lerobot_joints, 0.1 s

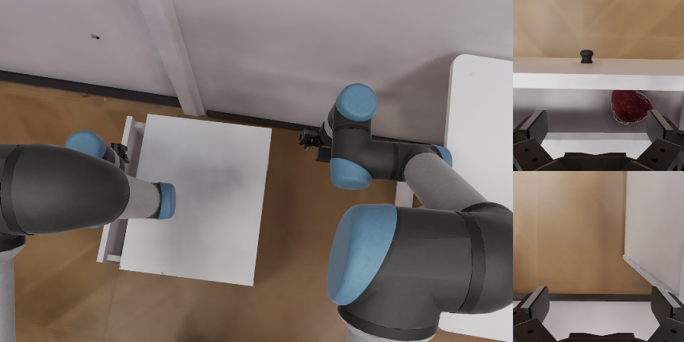R joints -176 -24 82 -145 -86 182, 669 -47 -165, -6 7 -100, -4 100 7, 85. L joints -172 -18 101 -172 -90 -84, 531 461 -254, 0 0 -100, 100 4 0, 85. Camera 320 69 989, 23 4 -97, 16 -99 0
{"right_j1.pos": -175.8, "right_j2.pos": -23.6, "right_j3.pos": 82.0, "right_j4.pos": -145.3, "right_j5.pos": -86.1, "right_j6.pos": 181.6, "right_grip.pos": 100, "left_j1.pos": -172.1, "left_j2.pos": -18.2, "left_j3.pos": 100.5, "left_j4.pos": -172.1, "left_j5.pos": -89.9, "left_j6.pos": -84.0, "left_grip.pos": 100}

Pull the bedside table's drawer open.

{"right_j1.pos": -175.8, "right_j2.pos": -23.6, "right_j3.pos": 82.0, "right_j4.pos": -145.3, "right_j5.pos": -86.1, "right_j6.pos": 181.6, "right_grip.pos": 100, "left_j1.pos": -172.1, "left_j2.pos": -17.5, "left_j3.pos": 100.0, "left_j4.pos": -172.4, "left_j5.pos": -89.9, "left_j6.pos": -84.1, "left_grip.pos": 100}
